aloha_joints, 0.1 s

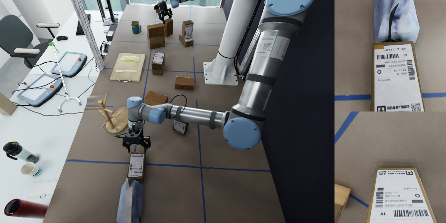R joints 68 -84 94 -99 158 59, 448 -536 137, -35 36 -87, -72 -70 0, 84. L joints -65 -102 -81 -96 -105 -117, 576 757 79, 0 48 -88, 100 -1 0, 87. Camera 408 1111 1003, 1 -57 -82, -100 -3 1
[-1.127, -1.774, -1.412, -1.670, -1.827, -2.034, 0.99, 1.192, -1.474, 1.646, -1.726, 2.749, 1.033, 0.96]

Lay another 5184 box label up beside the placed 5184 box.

[-1.127, -1.774, -1.412, -1.670, -1.827, -2.034, 1.00, 1.208, -1.471, 1.681, -1.805, 2.749, 0.988, 0.50]
